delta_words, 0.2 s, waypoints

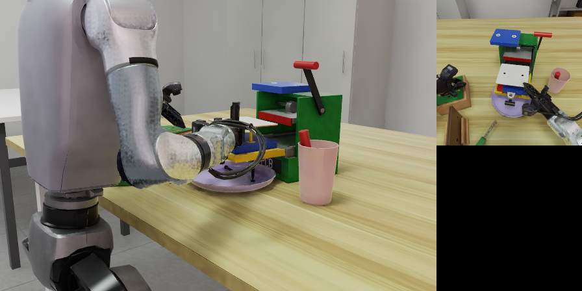R 39 160 865, 28 1 96, -2 100 -1, 3. L -95 191 1086, 71 69 17, -17 -7 98, 23. Camera 291, 0 22 97, 100 0 0

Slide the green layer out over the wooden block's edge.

R right 1 down 1 tipaway 0 close 3 L left 4 down 3 away 3 tipaway 1 tipleft 1 open 1
